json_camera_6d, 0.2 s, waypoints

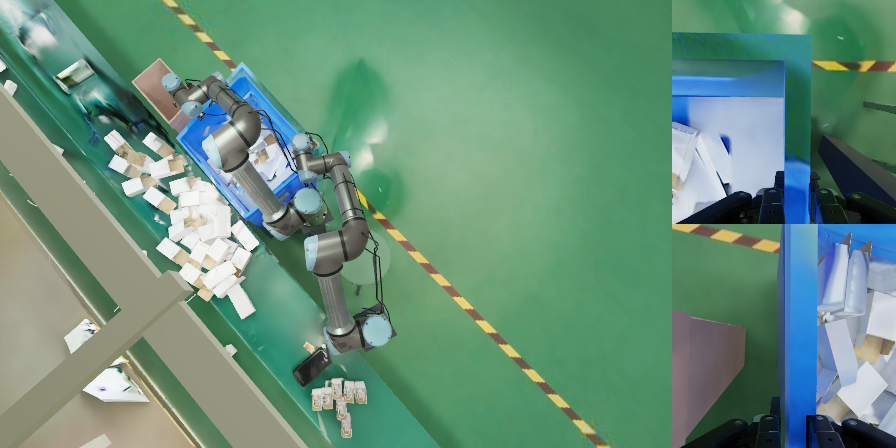R -671 -525 1931, 4 21 98, 81 57 -15, 20. L -150 -278 1887, -3 17 98, 68 72 -11, 21. Camera 2566, 0 -19 -98
{"right": {"position": [-0.671, -0.525, 1.931], "rotation": [0.589, -0.795, 0.147, 0.807, 0.570, -0.154], "gripper": 0.020}, "left": {"position": [-0.150, -0.278, 1.887], "rotation": [0.732, -0.668, 0.137, 0.681, 0.724, -0.109], "gripper": 0.021}}

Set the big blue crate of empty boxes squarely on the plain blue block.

{"right": {"position": [-0.672, -0.528, 1.933], "rotation": [0.589, -0.795, 0.148, 0.808, 0.571, -0.147], "gripper": 0.000}, "left": {"position": [-0.149, -0.281, 1.890], "rotation": [0.732, -0.668, 0.134, 0.681, 0.725, -0.106], "gripper": 0.000}}
